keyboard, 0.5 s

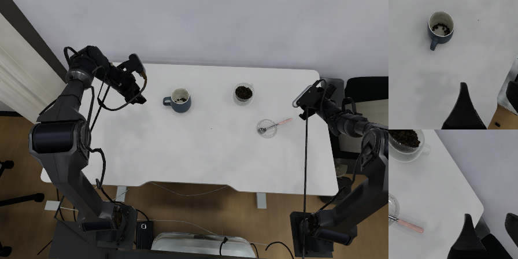R 415 797 466, -4 63 78, 59 -61 53, 44. L -184 728 428, 41 91 6, 46 -15 -87, 51. Camera 1011, 0 92 38, 100 0 0

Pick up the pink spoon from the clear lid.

R> f77 s25 i1 q36 l17 L> d12 f99 w68 i6 e14 l6 x1
